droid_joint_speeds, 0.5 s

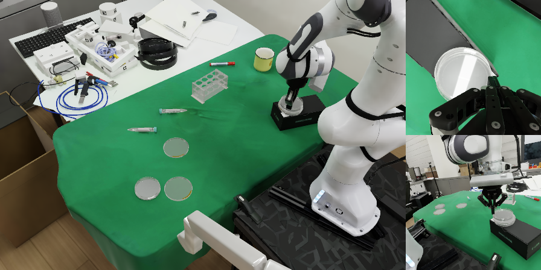R joints -38 3 11 -157 3 159 -54, 351 -177 127, -1 2 -100, -41 91 2, 3. Camera -213 736 1053, 52 -43 -74, -63 -78 1

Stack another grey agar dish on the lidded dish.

[0.01, 0.00, 0.00, 0.00, -0.04, 0.01, 0.03, 1.00]
